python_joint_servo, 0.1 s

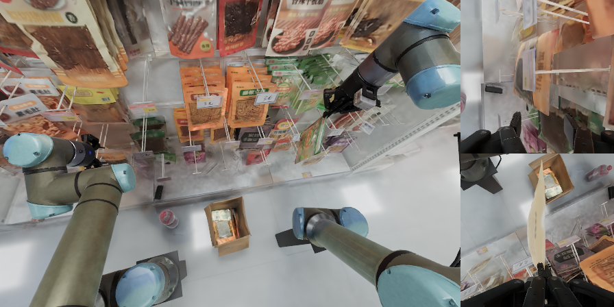R joints 74 -116 93 -75 -85 15, 340 -301 874, 13 6 -99, 49 87 12, 1. L joints 90 -104 128 -141 -92 94, 459 496 653, 45 -3 -89, 89 -6 45, 54. Camera 24 160 1314, 45 -20 -87, -25 -96 9
right.servo_j([1.293, -2.019, 1.631, -1.301, -1.481, 0.260])
right.gripper.move(0.001)
left.servo_j([1.577, -1.820, 2.241, -2.463, -1.613, 1.649])
left.gripper.move(0.054)

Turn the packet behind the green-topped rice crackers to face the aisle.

right.servo_j([1.361, -1.996, 1.609, -1.285, -1.520, 0.132])
right.gripper.move(0.000)
